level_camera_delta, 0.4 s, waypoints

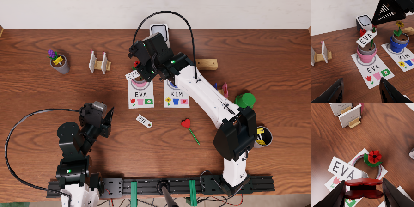R -32 725 401, -46 79 40, 63 -3 78, 40. L -149 712 230, 37 35 86, 92 1 -39, 41. Camera 926, 3 94 33, 100 -3 0

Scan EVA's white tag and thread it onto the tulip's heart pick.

R500497501499501501460 L500495501501501499501
